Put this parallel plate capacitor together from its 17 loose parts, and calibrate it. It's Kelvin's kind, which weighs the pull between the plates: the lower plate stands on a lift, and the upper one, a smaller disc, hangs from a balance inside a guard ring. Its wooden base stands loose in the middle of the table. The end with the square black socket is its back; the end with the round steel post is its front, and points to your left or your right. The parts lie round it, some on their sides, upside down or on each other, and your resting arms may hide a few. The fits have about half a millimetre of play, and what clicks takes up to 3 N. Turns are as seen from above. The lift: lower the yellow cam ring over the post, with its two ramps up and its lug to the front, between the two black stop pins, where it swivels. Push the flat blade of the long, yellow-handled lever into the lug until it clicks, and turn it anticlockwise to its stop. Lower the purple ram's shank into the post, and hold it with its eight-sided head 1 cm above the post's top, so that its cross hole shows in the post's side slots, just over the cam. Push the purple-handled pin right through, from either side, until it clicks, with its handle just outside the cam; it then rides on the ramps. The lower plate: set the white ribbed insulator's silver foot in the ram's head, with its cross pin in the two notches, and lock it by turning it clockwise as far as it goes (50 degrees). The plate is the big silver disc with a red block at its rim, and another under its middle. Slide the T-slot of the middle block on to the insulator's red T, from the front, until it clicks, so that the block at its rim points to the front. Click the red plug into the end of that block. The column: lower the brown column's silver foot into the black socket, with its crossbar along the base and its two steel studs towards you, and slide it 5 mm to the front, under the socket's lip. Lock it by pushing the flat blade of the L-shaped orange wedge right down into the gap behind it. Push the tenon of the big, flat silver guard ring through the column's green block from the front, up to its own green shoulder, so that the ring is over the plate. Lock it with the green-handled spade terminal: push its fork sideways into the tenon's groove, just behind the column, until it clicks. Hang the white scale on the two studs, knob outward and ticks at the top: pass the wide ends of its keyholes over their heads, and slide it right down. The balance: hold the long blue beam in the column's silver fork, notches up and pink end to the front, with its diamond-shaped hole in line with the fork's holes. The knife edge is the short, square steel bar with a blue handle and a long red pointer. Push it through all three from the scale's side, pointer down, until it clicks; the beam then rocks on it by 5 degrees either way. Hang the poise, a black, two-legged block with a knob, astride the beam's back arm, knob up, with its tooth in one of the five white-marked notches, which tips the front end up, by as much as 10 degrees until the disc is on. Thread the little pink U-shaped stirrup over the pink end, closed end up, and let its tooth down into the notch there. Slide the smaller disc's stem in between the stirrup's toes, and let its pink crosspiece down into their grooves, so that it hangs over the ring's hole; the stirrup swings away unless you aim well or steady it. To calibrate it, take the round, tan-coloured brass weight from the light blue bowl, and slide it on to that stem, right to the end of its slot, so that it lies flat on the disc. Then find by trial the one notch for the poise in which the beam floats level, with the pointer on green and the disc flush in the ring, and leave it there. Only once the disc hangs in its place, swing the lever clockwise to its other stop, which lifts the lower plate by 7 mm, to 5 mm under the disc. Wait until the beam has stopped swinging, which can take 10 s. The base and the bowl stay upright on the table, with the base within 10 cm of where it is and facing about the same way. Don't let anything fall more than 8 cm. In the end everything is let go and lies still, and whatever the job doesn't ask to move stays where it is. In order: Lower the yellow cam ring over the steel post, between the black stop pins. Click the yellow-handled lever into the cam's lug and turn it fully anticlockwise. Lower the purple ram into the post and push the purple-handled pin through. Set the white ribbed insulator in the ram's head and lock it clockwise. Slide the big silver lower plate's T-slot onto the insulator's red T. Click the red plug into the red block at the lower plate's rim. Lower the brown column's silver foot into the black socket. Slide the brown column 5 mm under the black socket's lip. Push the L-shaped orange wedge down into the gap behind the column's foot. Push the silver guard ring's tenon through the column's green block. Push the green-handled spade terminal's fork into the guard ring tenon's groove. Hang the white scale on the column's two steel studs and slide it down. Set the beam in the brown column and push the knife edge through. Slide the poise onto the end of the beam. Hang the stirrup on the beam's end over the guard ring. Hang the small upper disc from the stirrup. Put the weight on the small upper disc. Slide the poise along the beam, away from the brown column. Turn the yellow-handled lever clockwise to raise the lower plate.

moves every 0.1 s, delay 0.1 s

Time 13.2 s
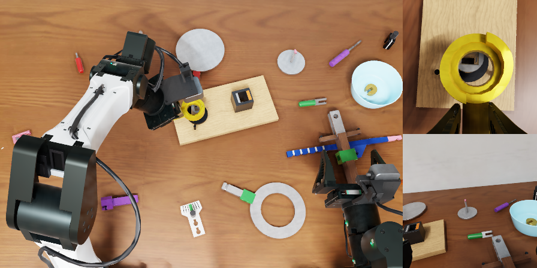C570 R566675308497509600599511502093 L485702339548587511529496404021

L507493511505503499490
L507493511505502499490
L506493510504502499490
L504493508503501499490
